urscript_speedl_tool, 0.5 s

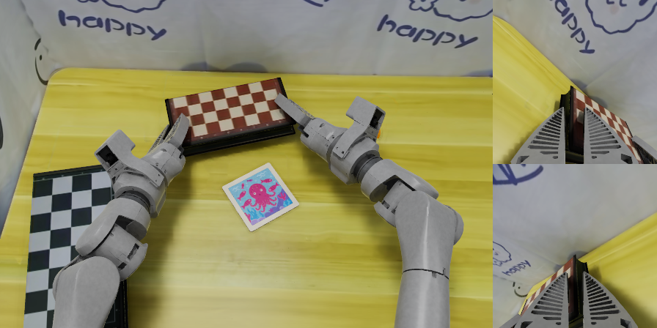R 81 800 615, -52 30 80, 65 75 15, 25. L -139 802 560, 17 39 90, 72 -67 16, 33. Camera 861, 0 86 51, 100 0 0

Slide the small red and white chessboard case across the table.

speedl(in_tool([0.001, 0.009, -0.019, 0.00, 0.00, 0.00]), a=5) # right
rq_move(206) # right
speedl(in_tool([-0.014, 0.008, -0.006, -0.03, -0.01, 0.01]), a=5) # left
rq_move(192) # left
